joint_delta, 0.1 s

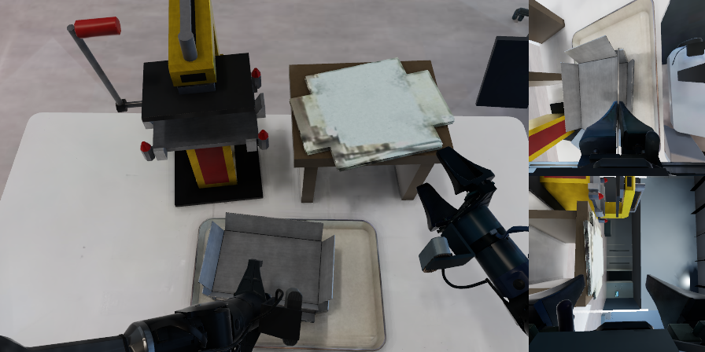R joints -8 70 -25 -48 -51 -55, 339 -228 275, 89 46 -1, 1 -1 100, 99. L joints -67 85 -45 26 32 13, 179 29 110, 37 -28 -88, -91 9 -41, 2. Camera -3 2 878, 49 4 -87, 3 -100 -3

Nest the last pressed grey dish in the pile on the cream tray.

L501496503512487498498
